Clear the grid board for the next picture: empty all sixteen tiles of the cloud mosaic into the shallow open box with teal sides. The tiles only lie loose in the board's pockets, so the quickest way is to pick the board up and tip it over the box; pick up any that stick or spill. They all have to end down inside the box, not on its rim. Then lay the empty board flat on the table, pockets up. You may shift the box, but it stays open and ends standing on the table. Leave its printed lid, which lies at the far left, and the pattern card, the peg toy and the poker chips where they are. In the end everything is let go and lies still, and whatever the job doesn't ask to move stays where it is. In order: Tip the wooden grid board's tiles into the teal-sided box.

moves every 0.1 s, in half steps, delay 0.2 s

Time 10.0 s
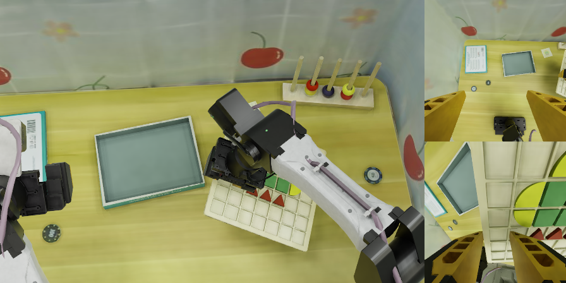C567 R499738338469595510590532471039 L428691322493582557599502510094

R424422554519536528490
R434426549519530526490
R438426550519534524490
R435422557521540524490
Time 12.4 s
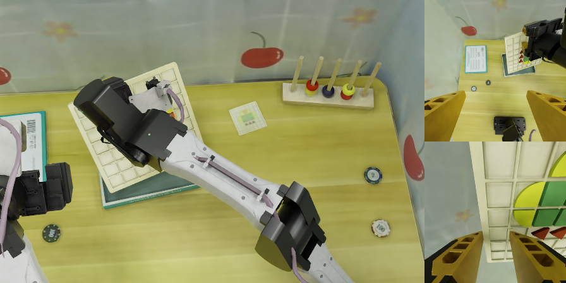C567 R449720374473560575526580446039 L428691322493582557599502510094

R496428518532522516490
R496424518534520518490
R498436514535520514490
R506448505527518507490
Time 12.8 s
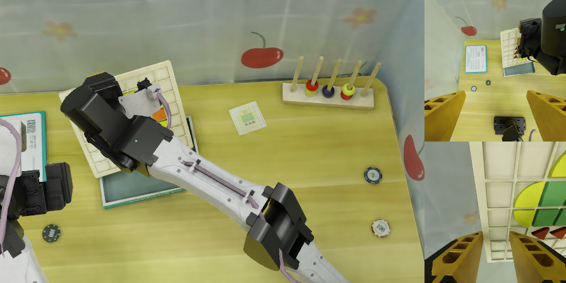C567 R445718378476549584516587454039 L428691322493582557599502510094

R510452501528516505490
R512452501530514505490
R514452498528512505490
R515442494522508502490
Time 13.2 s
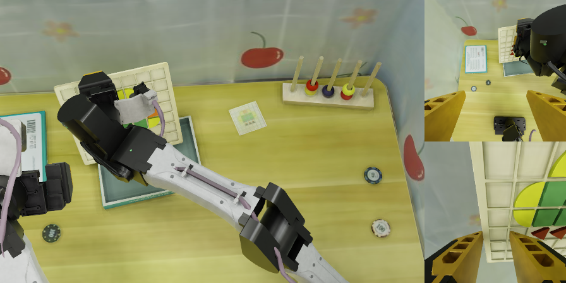C567 R444721379480539590511592462039 L428691322493582557599502510094

R517446494516508502490
R516446498512508501490
R516446500510508501490
R516446502510508501490
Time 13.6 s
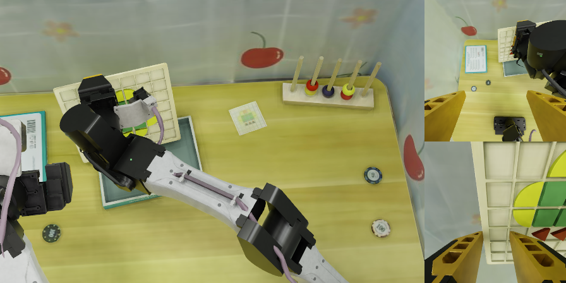C567 R444720378480534592510594467039 L428691322493582557599502510094

R516446502510508501490
R516448502510508501490
R514448502510506503490
R510452501508504503490
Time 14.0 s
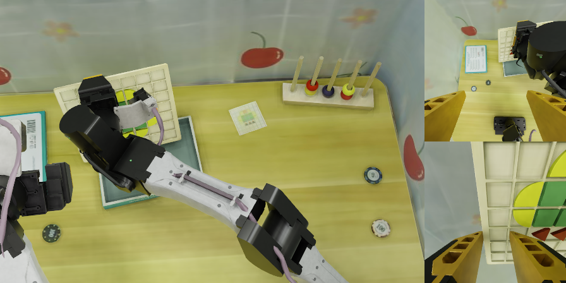C567 R445720378482534592510594468039 L428691322493582557599502510094

R504454498505500507490
R500458498505498509490
R496462498503498510490
R496472500503498508490
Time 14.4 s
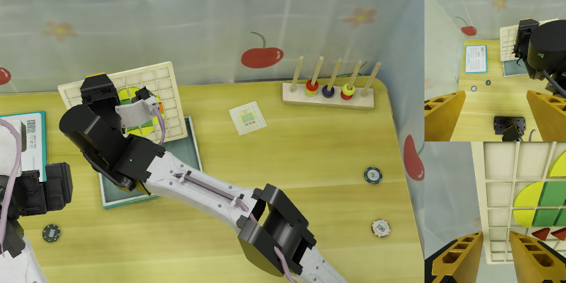C567 R446718378485532594512595470039 L428691322493582557599502510094

R496486500501498506490
R496500500
R494508499
R494508499
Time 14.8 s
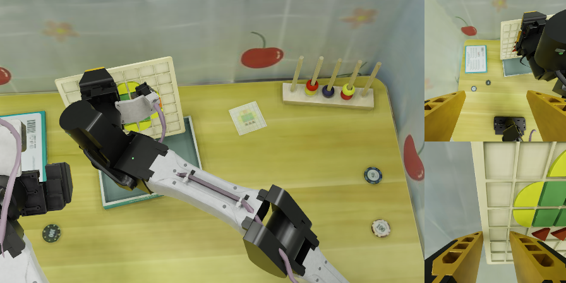C567 R447713378484530594509595471039 L428691322493582557599502510094

R494508499
R496508500
R496510500
R496510500
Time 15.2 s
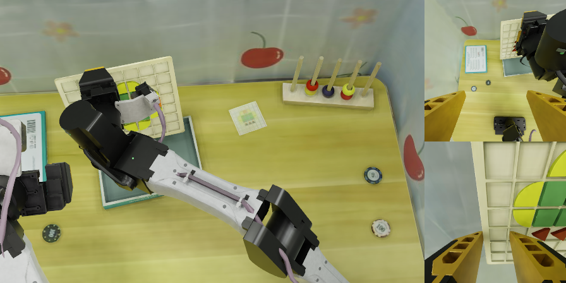C567 R446713378483530594509595472039 L428691322493582557599502510094

R498510500
R498508500
R500508500
R500508500
R500508500
R501508494508500501490
R503508488518500504490
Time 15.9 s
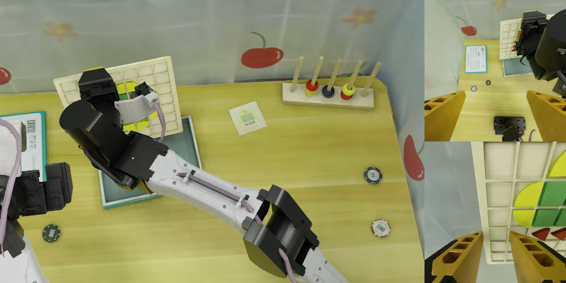C567 R446713378483530594508595471039 L428691322493582557599502510094

R511516477525500497490
R513510469527502491490
R515504469527504489490
R517502472525504489490
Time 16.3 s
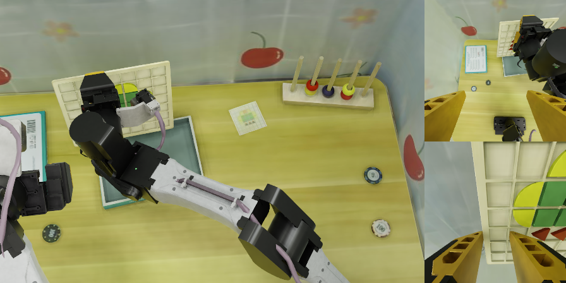C567 R445714376480515597498599484039 L428691322493582557599502510094

R517502476520504486490
R517502476518504486490
R513498473517502488490
R509500471517502490490
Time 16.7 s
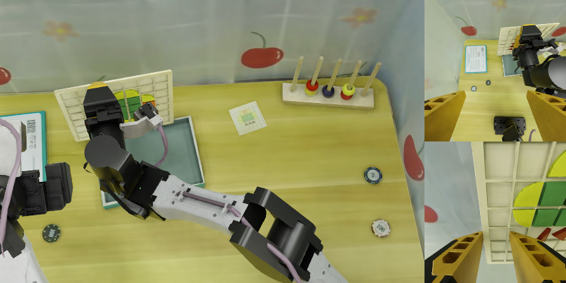C567 R447715373481501598497600498039 L428691322493582557599502510094

R507506469515502490490
R506510466515500490490
R504516464518500486490
R502520462518500484490
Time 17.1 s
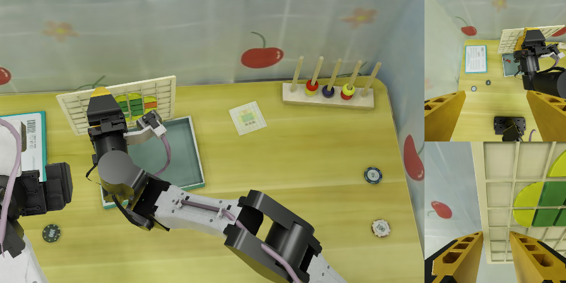C567 R449712368482490598492599509039 L428691322493582557599502510094

R490522463519502474490
R478532463520504466490
R461536470517508452490
R448544480513510439490
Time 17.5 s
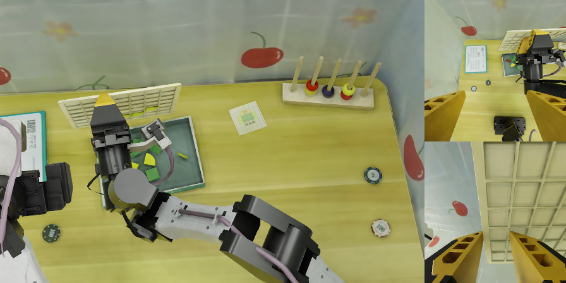C567 R452705362486476596489597523039 L428691322493582557599502510094

R441532490511514435490
R442510496513514437490
R442514500511514435490
R441528502509514433490
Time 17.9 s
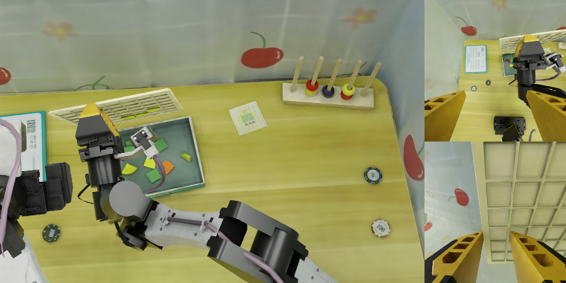C567 R445706359486473595513595529039 L428691322493582557599502510094

R441546504510514431490
R441556504510514431490
R445560504509512435490
R449558503507512438490
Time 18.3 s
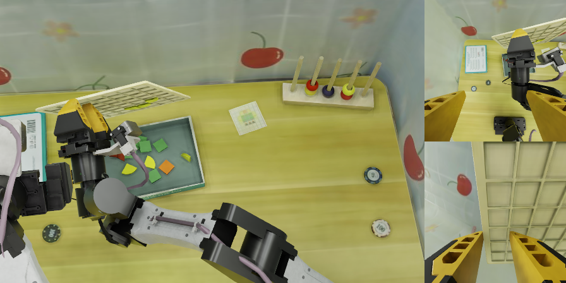C567 R438705360488472595538587531039 L428691322493582557599502510094

R462548500505506456490
R472540497503500472490
R489530493499492494490
R499522492495486511490
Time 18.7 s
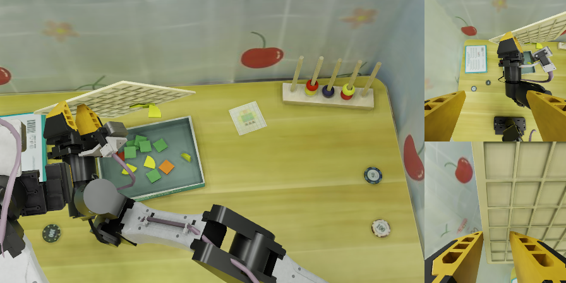C567 R435708361488472595554578530039 L428691322493582557599502510094

R511520489493482527490
R521498488492478539490
R529478489493478549490
R535470492494476554490
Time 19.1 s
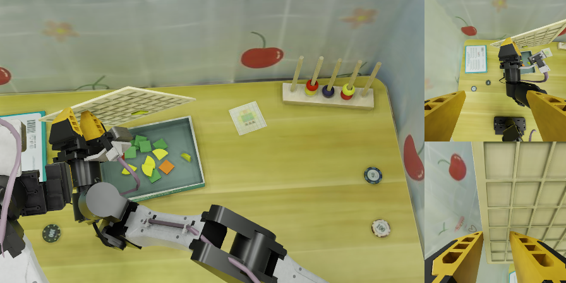C567 R437714360486475596547584528039 L428691322493582557599502510094

R537476496494476554490
R534488498492476551490
R540490506492476551490
R547486511492476551490
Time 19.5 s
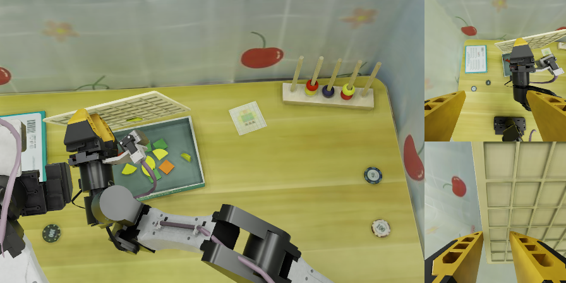C567 R444710358486476596519594527039 L428691322493582557599502510094

R555480514494476554490
R557476514494476554490
R557476514494474554490
R557478514494474554490
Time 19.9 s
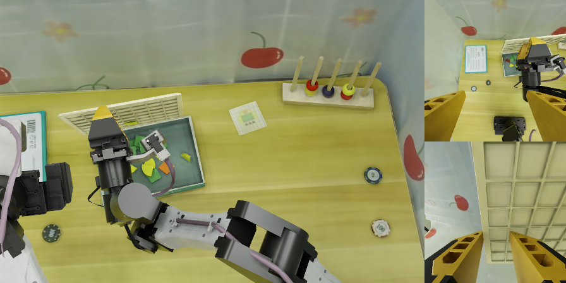C567 R454708359485477596492597522039 L428691322493582557599502510094

R557478514492474553490
R553480516493474549490
R535484512496478538490
R527492511497480532490
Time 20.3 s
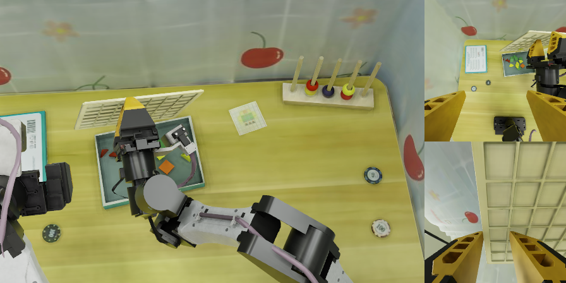C567 R466704361484476596464592517039 L428691322493582557599502510094

R523502509495480528490
R525504509495482526490
R525500511495484524490
R515498508498488516490
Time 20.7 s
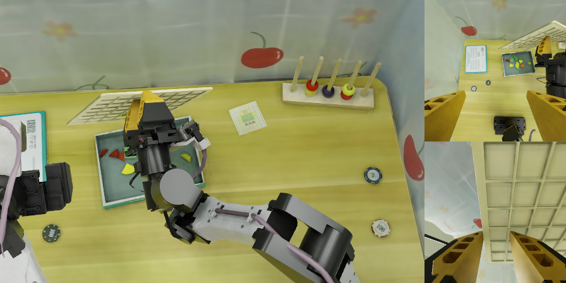C567 R471703363482476596449585512039 L428691322493582557599502510094

R510500505498488514490
R510506505499488512490
R515506508499488512490
R519504508498488514490
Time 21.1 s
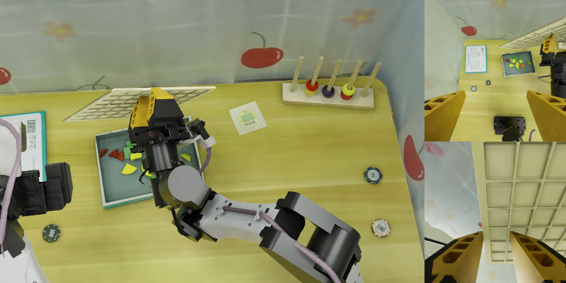C567 R474703364482476595441580509039 L428691322493582557599502510094

R517500508498488514490
R512498503499490510490
R506500503499492506490
R502502502500492502490
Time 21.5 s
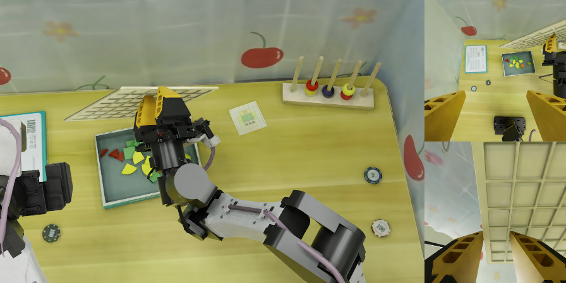C567 R476703365481476595436576506039 L428691322493582557599502510094

R502506502500494500490
R502506502500494500490
R502506502500494498490
R502504502
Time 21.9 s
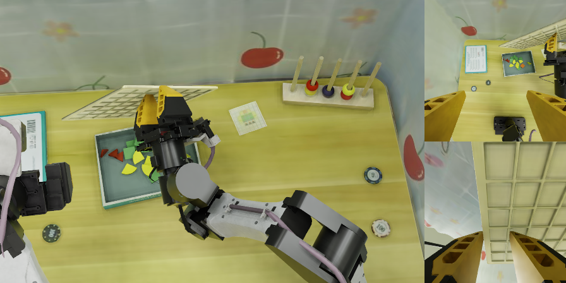C567 R477703365480476595435576506039 L428691322493582557599502510094

hold
hold
hold
hold
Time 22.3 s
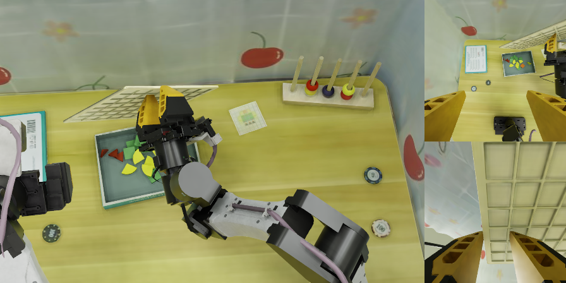C567 R477703365478476595435576504039 L428691322493582557599502510094

hold
hold
R502486500497502494490
R502470500493504487490
R506448499488508479490
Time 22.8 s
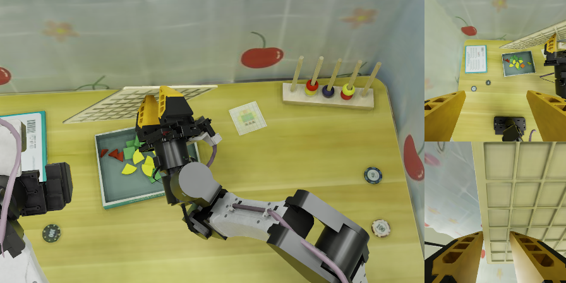C567 R476704365477477595436577503039 L428691322493582557599502510094

R509428495489510475490
R513414491489510473490
R517408488489510471490
R522422482487508468490
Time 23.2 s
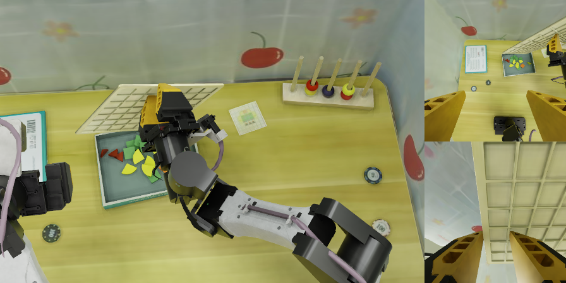C567 R477700365475494597453588494039 L428691322493582557599502510094

R524436481485504468490
R527458477485498468490
R527468473487490470490
R523480472487482470490
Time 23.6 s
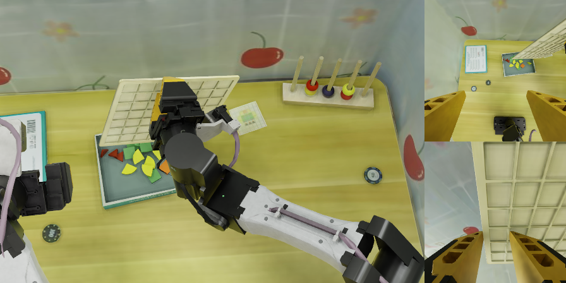C567 R481694363476512596474595481039 L428691322493582557599502510094

R519486474487474472490
R519492478489470473490
R517498478489466473490
R515508475489462471490
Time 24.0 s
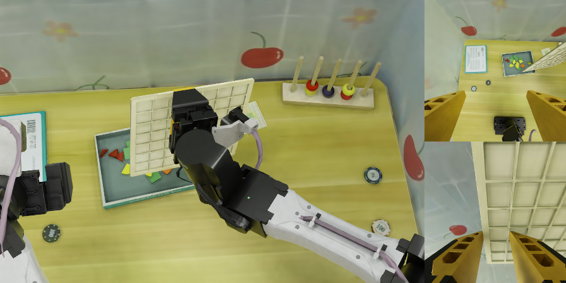C567 R486696357468528590493595468039 L428691322493582557599502510094

R513516477487458470490
R511524477487456470490
R509528475489454471490
R507526473489452471490
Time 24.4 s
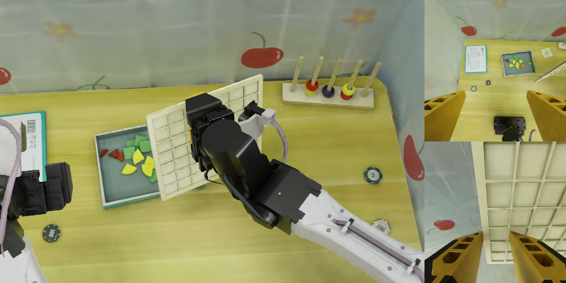C567 R491699353457543580513590459039 L428691322493582557599502510094

R509526471489450471490
R509522473489448475490
R509510475492448479490
R507500475494446481490
